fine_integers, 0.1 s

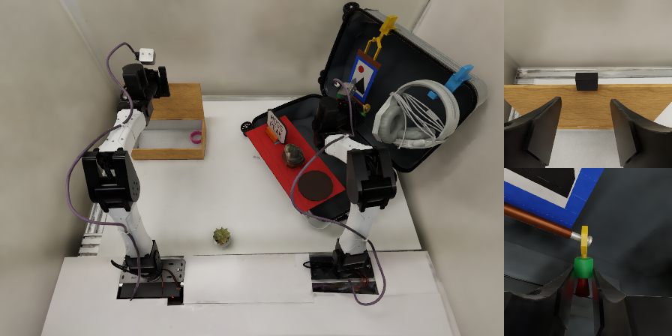R 472 -406 210, 49 -87 -5, -75 -45 49, 19. L 593 317 261, 96 1 -27, 1 -100 -1, 58. Camera -180 5 950, 52 -2 -86, -2 -100 2
47187,-40632,21006,16951,-4729,11840,1913,59300,31740,26111,-24935,-27,-18955,5773

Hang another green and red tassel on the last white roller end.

47378,-40446,20561,17268,-4341,11691,0,59303,31741,26119,-24917,-28,-18977,5888
